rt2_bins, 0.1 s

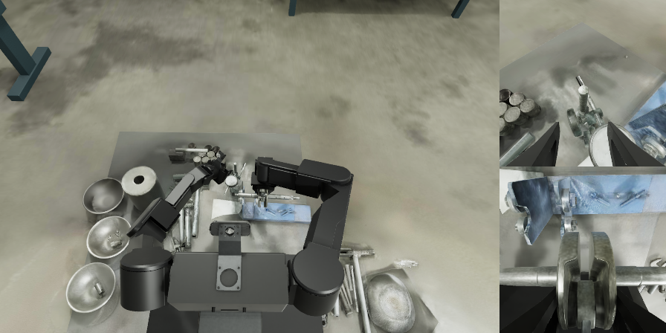R 440 -100 294, -17 0 -99, -5 -100 1, 42. L 577 63 261, 59 -56 -58, -69 -72 0, 45. Camera -165 -41 1421, 55 0 -84, 1 -100 1

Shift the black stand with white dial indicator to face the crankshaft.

0 128 128 128 128 128 128 255 132 123 125 128 128 128 139
